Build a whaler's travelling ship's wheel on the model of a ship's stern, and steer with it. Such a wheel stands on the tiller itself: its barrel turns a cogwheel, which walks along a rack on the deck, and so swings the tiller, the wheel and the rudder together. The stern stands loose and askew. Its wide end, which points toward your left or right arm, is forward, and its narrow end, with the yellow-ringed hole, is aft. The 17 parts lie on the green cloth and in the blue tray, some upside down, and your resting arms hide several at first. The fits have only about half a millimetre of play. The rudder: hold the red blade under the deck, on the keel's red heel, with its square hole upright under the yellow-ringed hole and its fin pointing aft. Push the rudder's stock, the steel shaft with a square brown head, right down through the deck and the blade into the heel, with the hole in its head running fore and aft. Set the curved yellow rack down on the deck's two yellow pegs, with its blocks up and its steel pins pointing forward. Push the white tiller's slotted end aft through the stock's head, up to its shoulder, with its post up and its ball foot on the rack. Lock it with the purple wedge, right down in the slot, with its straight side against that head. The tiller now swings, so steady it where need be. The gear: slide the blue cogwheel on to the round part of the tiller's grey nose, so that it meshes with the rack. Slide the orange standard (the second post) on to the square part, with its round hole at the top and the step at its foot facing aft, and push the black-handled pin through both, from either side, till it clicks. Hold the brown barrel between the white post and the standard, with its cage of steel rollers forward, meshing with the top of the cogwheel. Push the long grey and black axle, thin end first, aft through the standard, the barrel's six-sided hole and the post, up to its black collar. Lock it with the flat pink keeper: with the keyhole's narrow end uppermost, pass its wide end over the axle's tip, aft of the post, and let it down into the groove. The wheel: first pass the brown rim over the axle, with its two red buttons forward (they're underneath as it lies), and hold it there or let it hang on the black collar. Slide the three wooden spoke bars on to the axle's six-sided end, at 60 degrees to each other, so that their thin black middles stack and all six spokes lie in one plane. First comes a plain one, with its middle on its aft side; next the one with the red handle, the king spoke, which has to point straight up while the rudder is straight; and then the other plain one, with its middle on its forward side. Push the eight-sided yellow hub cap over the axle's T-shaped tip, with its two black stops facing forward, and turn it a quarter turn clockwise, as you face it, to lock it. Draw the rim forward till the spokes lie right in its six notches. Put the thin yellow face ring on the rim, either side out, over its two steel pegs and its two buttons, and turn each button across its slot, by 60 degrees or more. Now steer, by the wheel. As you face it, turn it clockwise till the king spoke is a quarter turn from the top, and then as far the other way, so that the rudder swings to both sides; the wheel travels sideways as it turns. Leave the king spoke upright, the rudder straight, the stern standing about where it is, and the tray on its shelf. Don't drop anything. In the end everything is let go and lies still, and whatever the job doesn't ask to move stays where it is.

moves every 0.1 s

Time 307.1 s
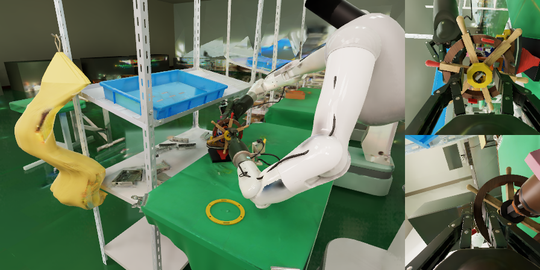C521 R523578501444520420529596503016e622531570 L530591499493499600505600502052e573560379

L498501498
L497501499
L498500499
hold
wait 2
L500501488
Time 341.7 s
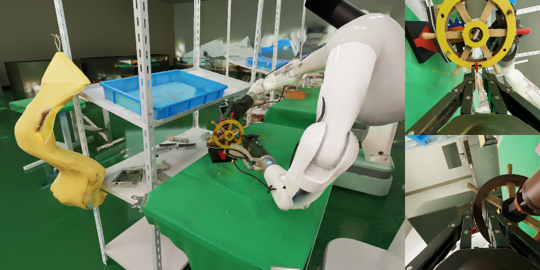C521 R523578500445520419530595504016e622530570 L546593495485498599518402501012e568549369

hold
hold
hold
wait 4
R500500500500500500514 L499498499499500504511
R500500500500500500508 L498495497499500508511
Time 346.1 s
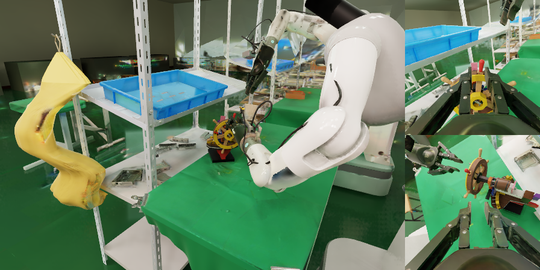C521 R554551528459575448448527581024e647480581 L534571493491493599598516510023e566540362

R499499502
R499499502
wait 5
L501500505500500503500
L503500510500500506500
L504500513500500507500
L504500513500500507500
L502499513500500504500
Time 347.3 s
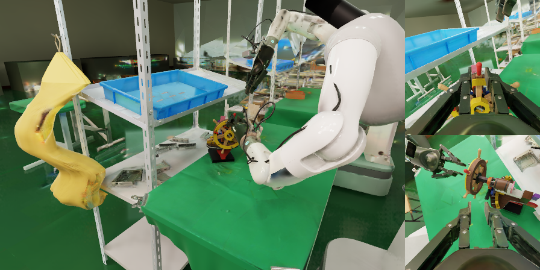C521 R554551528459575449448527581024e647480581 L535571498491493599596526510023e567542364

L501499513
L500499513
L500499513
L501499508500500500492
L501500503500500500492
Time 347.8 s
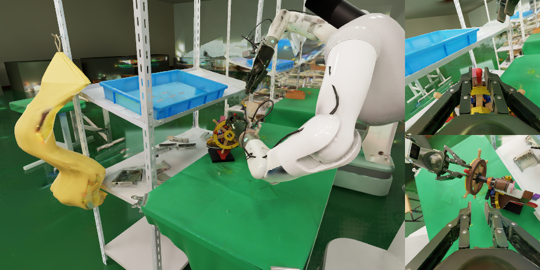C521 R554551528459575449448527581024e647480581 L535570503491492599596527511019e566544366

L501501500500500500494
hold
hold
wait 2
L503500501500500503500
L505501502500500507500
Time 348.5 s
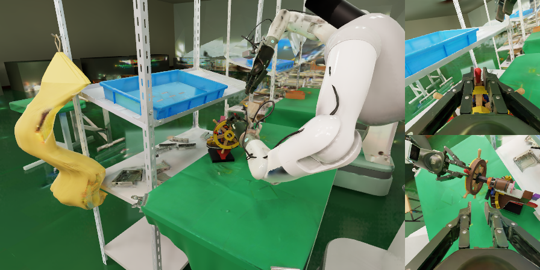C521 R554551528459575449448527581024e647480581 L535570503491492599595530511016e567545366

L509503503500500511500
L510505502499499514500
L512506502499498516500
L513507502499498517500
L513509502498499517500
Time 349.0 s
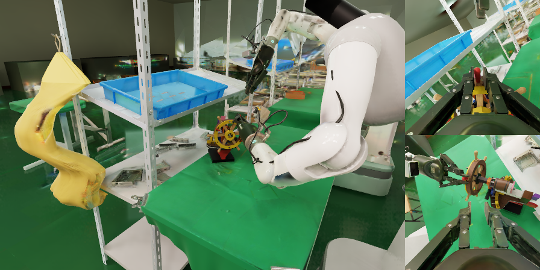C521 R554551528459575449448527581024e647480581 L541573504491491599582556512016e571549366

L511510501497499517500
L509511500497499518500
L508512500496500518500
L506512500496500517500
L506513499495499517500
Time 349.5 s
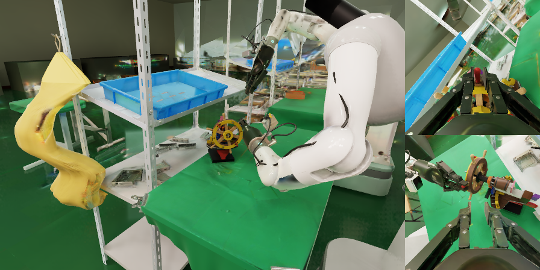C521 R554551528459575449448527581024e647480581 L544578504493494600559580509016e574551367

L505514499495499518500
L504514499495500518500
L503515499495501518500
L503515498495501517500
L501515498497501518500e506509507
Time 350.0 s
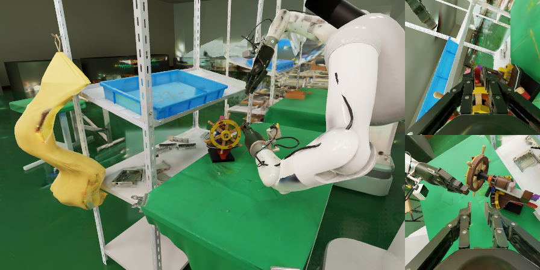C521 R554551528459575449448527581024e647480581 L546585503494500600529596502016e576552367

L500515498499502518500e505513511
L500515499499502517500
L499511500499502515500
L499508500499501511500
L499507499500501509500
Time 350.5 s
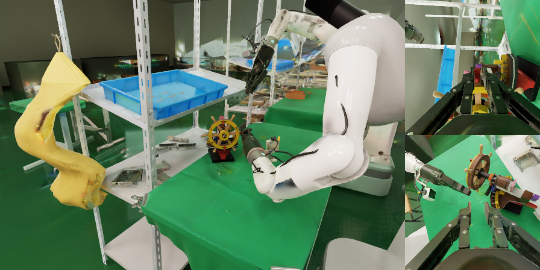C521 R554551528459575449448527581024e647480581 L546591503497500600503600500016e577557372

L499507499500501509500
L498507500500501509500
L498505500500501506500
L498505500500501505500
L498505500499501507500
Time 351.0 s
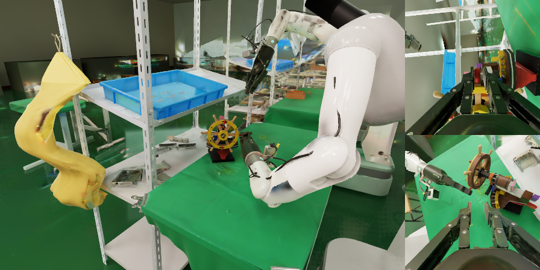C521 R554551528459575449448527581024e647480581 L545593502498500600489599500016e576559376

L499503500499501504500
hold
hold
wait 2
L500498500500500495500
L500494500500500491500
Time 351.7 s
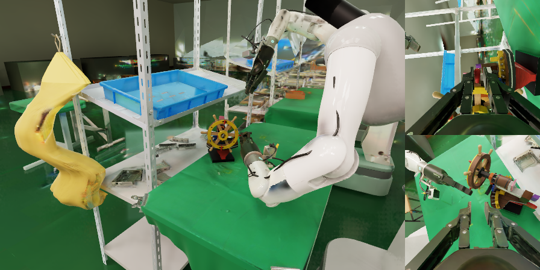C521 R554551528459575449448527581024e647480581 L545594502499500600490600500016e575559376

L500490500501500488500
L500489499501500486500
L499486499500500483500
L498485499500500481500
L496485499500499481500
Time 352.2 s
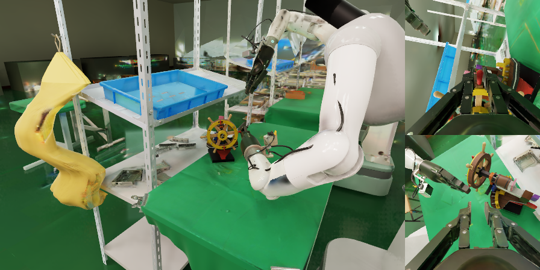C521 R554551528459575449448527581024e647480581 L544587502499500600519598500016e574555371

L495486500500499481500
L494485499501500481500
L493486499501500481500
L492485500500500481500
L491486500500500481500
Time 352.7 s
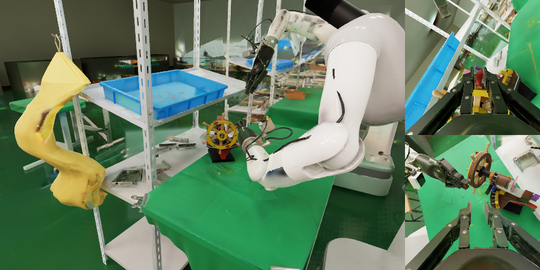C521 R554551528459575449448527581024e647480581 L542581502499500600553585501016e570549367

L489486499501500481500
L489487500501500481500
L489487500501500481500
L488488500500500481500
L486489500500499482500
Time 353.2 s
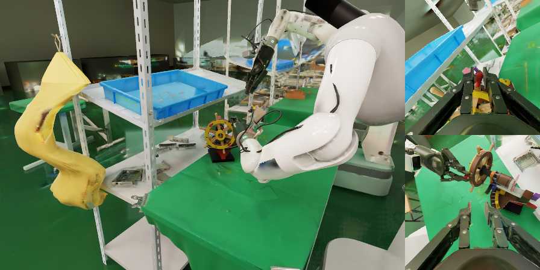C521 R554551528459575449448527581024e647480581 L537574502499500600582558501016e564543366

L484490499501499482500e493494500
L485492499501499481500
L487493500501498482500
L487494500501497481500
L486495500500497481500
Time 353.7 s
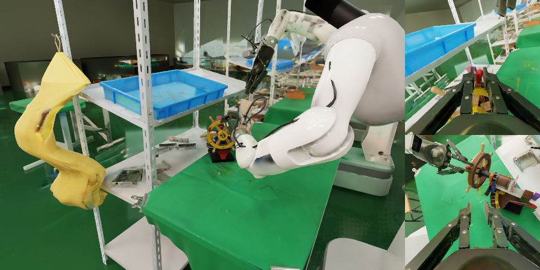C521 R554551528459575449448527581024e647480581 L531571502497499600597526504016e562540366

L490497500500498489500
L492498499501498491500
L493499500501498488500
L492498500501498488500
L491498499501499488500
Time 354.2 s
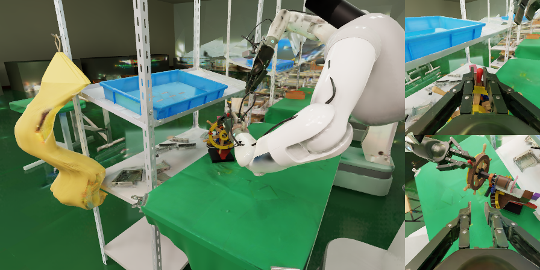C521 R554551528459575449448527581024e647480581 L527570502494499600600505506016e561539365

L491499499501499488500
L490499499501498488500
L494500499500498492500
L497500500
hold
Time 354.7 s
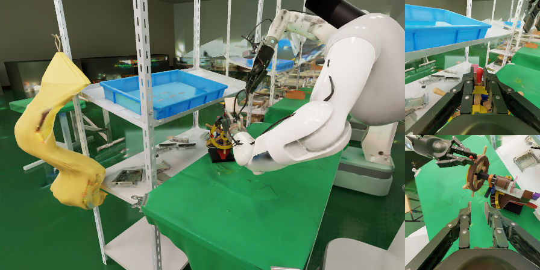C521 R554551528459575449448527581024e647480581 L525570502492500600599492508016e560538365

hold
hold
L494501499501499492500
L490502498502498484500
L488503498503497481500
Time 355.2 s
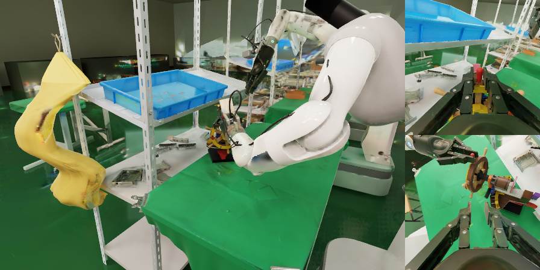C521 R554551528459575449448527581024e647480581 L523571502490500600597480509016e559538365

L489503499503498481500
L490505499503498481500
L489506499502497482500
L491507499503497481500
L491508498503498481500
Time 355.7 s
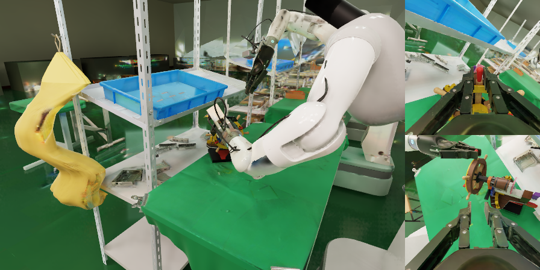C521 R554551528459575449448527581024e647480581 L517574500485500599581443512016e558539367

L492509498503498481500
L492509499503497481500
L494510499504497481500
L494511498504498481500
L495513498504498481500
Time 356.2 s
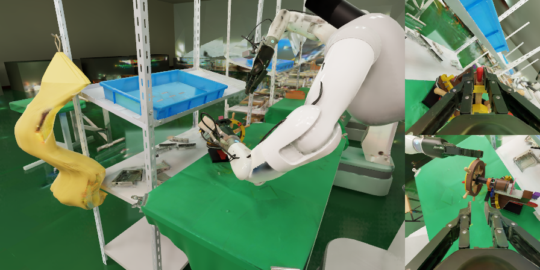C521 R554551528459575449448527581024e647480581 L514579499481500598556418511016e558541369

L496512499504497482500
L498513499505497481500
L499514498505498481500
L500515499505498481500
L501514500505498481500
